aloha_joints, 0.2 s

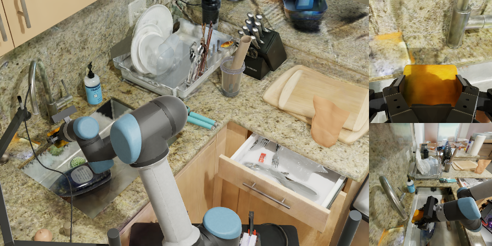R joints -137 -63 111 -188 -90 0, 421 583 257, 55 53 -65, 69 -72 0, 64. Camera -903 99 1563, 73 1 -68, 2 -100 0
[-2.386, -1.092, 1.943, -3.287, -1.563, -0.006, 0.75]

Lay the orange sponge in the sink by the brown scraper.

[-2.404, -1.060, 1.920, -3.281, -1.588, 0.025, 0.27]
